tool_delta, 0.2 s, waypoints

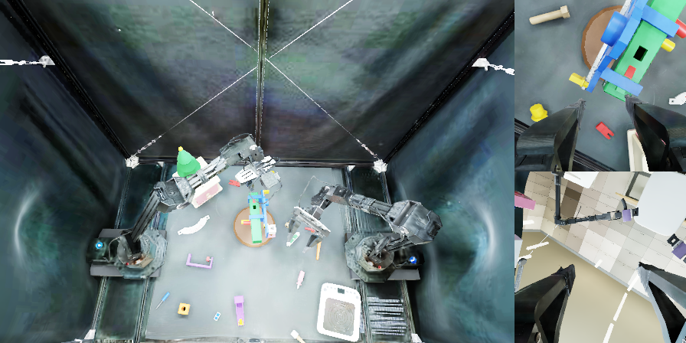R 159 1013 212, -56 16 -81, 79 40 -46, 63. L 23 1032 436, 14 94 -31, -81 -7 -58, 39. Camera 1256, 2 90 44, 100 -2 0

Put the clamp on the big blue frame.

R516550505467520491501 L500500500500500500501
